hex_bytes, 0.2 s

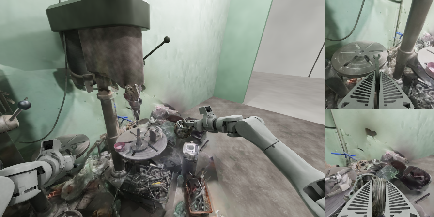R 173 439 738, -39 45 80, 90 2 42, 35. L -442 491 481, -28 56 78, 94 -1 35, 10. Base. Camera 546, 1 42 91, 100 -1 0

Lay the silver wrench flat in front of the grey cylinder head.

800800800800800800FFF7BE81F7B97BF7F5853F16800800800
